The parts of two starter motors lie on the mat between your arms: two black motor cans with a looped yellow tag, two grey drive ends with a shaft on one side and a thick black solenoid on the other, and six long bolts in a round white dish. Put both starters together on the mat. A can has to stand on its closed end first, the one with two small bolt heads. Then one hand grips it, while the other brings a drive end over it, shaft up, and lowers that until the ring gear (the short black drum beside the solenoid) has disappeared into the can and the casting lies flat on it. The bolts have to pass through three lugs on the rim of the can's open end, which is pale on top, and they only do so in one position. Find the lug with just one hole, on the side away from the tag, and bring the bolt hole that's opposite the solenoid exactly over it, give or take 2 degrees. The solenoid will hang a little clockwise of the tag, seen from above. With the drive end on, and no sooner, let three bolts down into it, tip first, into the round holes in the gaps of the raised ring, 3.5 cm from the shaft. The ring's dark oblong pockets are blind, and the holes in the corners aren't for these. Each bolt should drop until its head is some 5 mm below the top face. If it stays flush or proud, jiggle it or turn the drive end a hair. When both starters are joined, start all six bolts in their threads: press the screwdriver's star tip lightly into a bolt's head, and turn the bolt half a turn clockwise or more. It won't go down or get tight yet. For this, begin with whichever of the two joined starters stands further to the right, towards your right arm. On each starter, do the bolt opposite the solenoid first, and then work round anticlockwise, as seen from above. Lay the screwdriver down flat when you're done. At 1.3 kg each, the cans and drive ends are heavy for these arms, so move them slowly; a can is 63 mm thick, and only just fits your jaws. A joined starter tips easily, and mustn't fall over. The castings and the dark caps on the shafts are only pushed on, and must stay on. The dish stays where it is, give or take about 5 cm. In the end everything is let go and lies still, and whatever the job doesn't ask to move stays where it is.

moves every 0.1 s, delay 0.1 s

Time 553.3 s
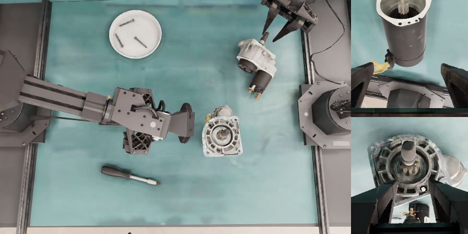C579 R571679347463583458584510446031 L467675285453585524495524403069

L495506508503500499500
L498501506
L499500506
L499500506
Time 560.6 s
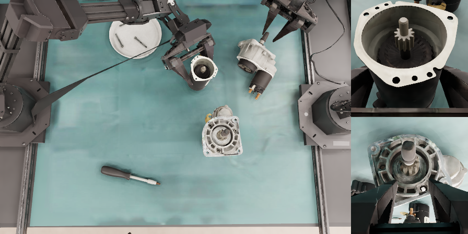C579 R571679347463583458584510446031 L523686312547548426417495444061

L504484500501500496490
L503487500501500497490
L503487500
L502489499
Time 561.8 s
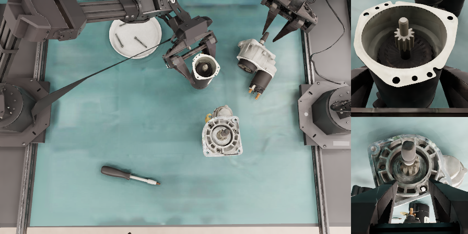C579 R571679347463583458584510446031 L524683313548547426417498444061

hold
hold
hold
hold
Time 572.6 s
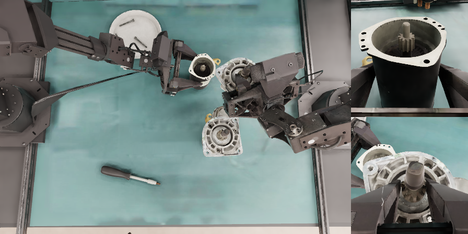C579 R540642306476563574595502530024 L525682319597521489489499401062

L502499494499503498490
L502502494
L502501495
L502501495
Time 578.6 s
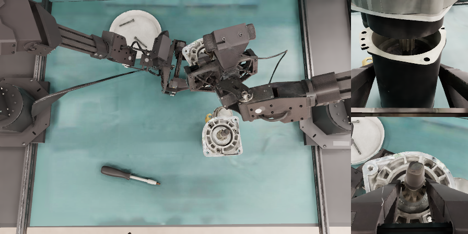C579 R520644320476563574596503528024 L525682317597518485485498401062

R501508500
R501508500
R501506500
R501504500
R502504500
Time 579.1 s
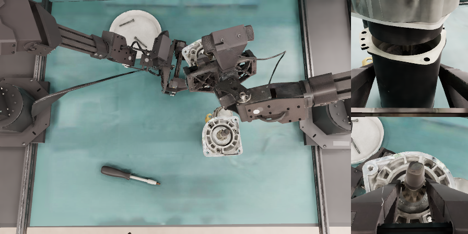C579 R520645320477563574596503528024 L525682317597518485485498401062

R502503500
R502502500
hold
hold
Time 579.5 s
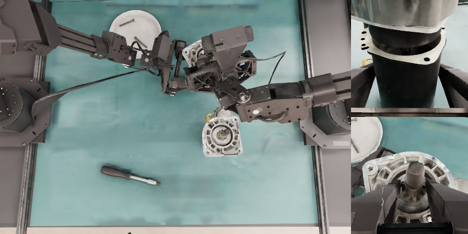C579 R521646320477563574596502528024 L525682317597518485485498401062

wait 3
R499501500
R500503500500500499490
R500505500
R500505500
R499505500
R500505500
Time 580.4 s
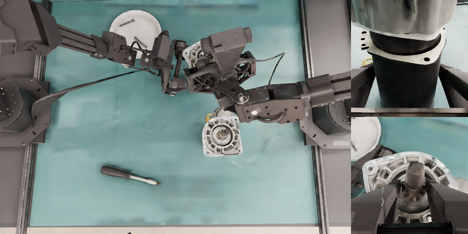C579 R521647320478563574596501528024 L525682317597518485485498401062

R499506500
R500507500
R500508500
R500509500
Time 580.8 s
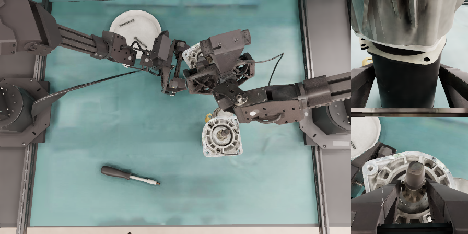C579 R521649320478563574596501528024 L525682317597518485485498401062

R499509500
R500508500
R500505500
R500503500
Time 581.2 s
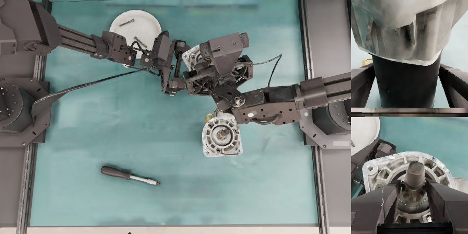C579 R521652320478563574596501528024 L525682317597518485485498401062

R500503500
R500503500
R500503500
R500502500
R500502500
R500502500
R501502500
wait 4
R501502500499500499517
R500501500499500499517
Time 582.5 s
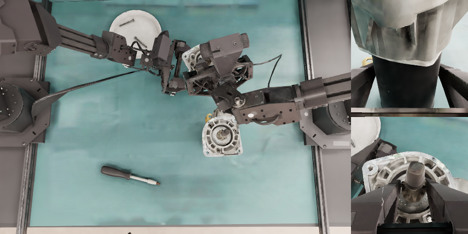C579 R520652320477563574596501528025 L525682317597518485486498401062

R501502500499500499514
R501503498
R501503497
R501502498
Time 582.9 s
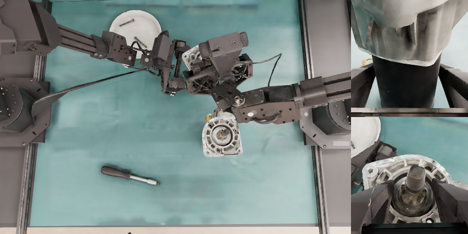C579 R520652321478563575596500529039 L525682317597518485486498401062

R501502498
R500502497
R500501498
R502495492
R504489484
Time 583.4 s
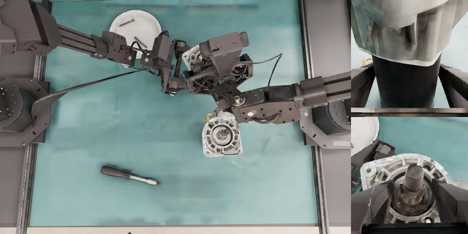C579 R521652321478563574596500528039 L525682317597518485486498401062

R505484478 L500500500500500500514
R505480476 L500500499500500500510
R506475476 L500500500500500500508
R507473476500499502500 L500497503
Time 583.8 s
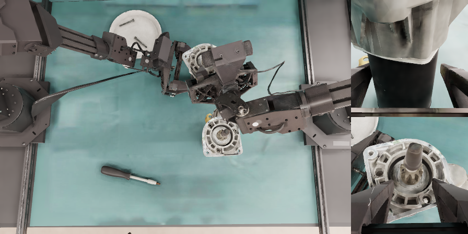C579 R523649314480564574596498528039 L525682316597519485485498401069

R518471469495489498500 L489496505
R528470463491481495500 L478494507
R539475460488470492500 L469493509
R546486459487463489500 L467489512
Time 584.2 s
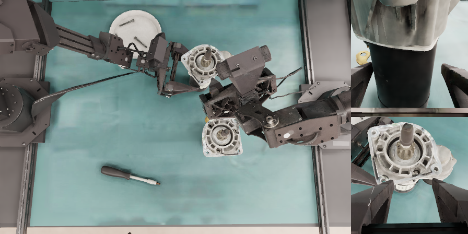C579 R529641303473571565590496543039 L521683316597520484484497401070

R547497460489460487500 L466485515503498499500
R546503460491459487500 L465484518505496499500
R545510461494458486500 L465488527518492508488
R543512461495457487500 L467492530530489516488
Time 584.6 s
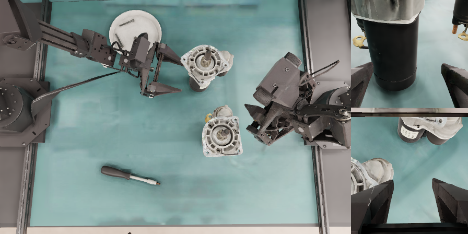C579 R544640289460583538558490581039 L510682315596524483483500402068

R543514460496457488500 L468495531537489524482
R543513460496457490500 L468498530537490529488
R544513460496456492500 L467499527535493532479
R544513461495456493500 L465499526533495534484
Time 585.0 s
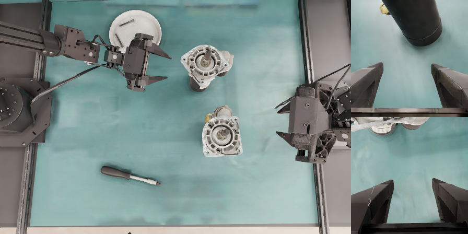C579 R558643275459590511505490599039 L498683324584553507484538409046

R544512461494456494500 L463498527529498536480
R544513462494456495500 L463496528525500538487
R542512465494459497500 L463494529520505541484
R539511469494463498500 L463493529515507543490
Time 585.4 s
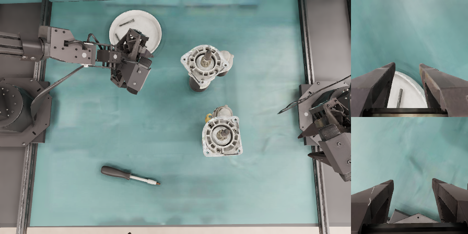C579 R573647261465592484452497588039 L483685331553579530457556429022

R524508480496477499500 L463492527510510546494
R511505491498491499500 L464491525507512548500
R502504497 L466497523503511546500
R501503498 L469501523501510542500
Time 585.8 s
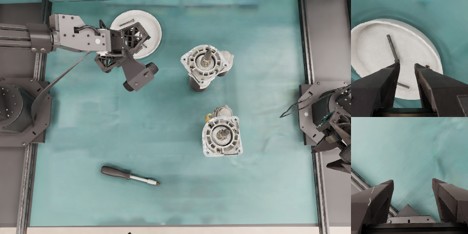C579 R581648254471592472431500573039 L469685338507592537420528447014

R501504498 L477512521500505527500
R501504498 L484522520500501513500
R500503498 L492516516500498503500
L494507514500497501500
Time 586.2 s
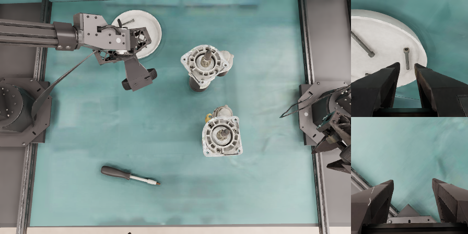C579 R581649254471592472431500572039 L462690341483591538411502455014

L493502511500497501500
L494501510500497501500
L494500510500497500500
L494499509500497500500
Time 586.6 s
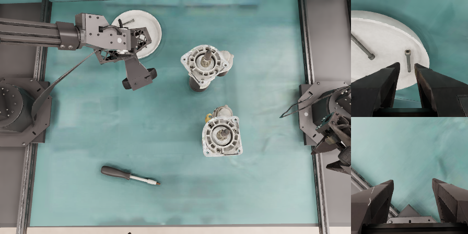C579 R581649254472592472431501572039 L462691342482591539411502455014

L495499507
L498499504
L499499502
hold
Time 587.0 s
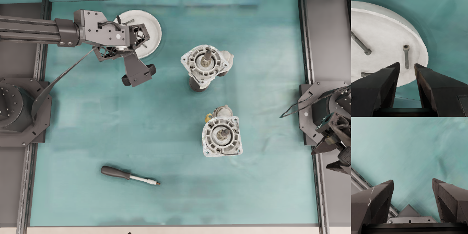C579 R581649254472592472431501572039 L460691344481591538412502453014

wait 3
L500506503
L499513505499500500500
L498518508
L496522508
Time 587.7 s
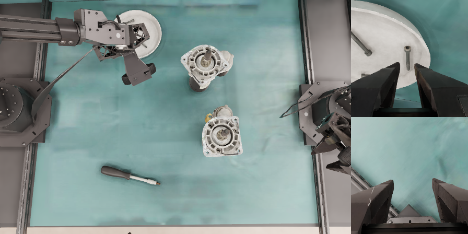C579 R581649254472592472431501572039 L460693346482591538412502453014

L496521507
L496519505
L497515503
L497512503
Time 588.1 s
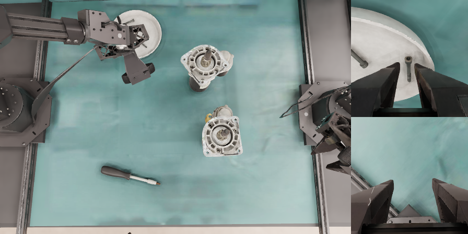C579 R581649254472592472431501572039 L459699348482591537411502454014

L498508502
L498505500
L499504499
L499504499
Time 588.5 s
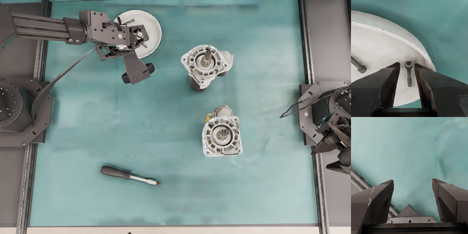C579 R581649254472592472431501572039 L459701349482591538411502454014

L499503499
L499503499
L499503499499499501487
L499503499499499501487
L500503499499499500495
L500503499499499500495
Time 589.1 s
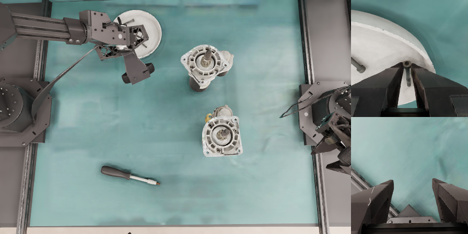C579 R581649254472592472431501572039 L459701349482591538412501453007

L500503499499499500495
L500503499
L500503499
L500492499
L500481499
L507463495496498495495
L518446494495497488495
L536438486487493477495
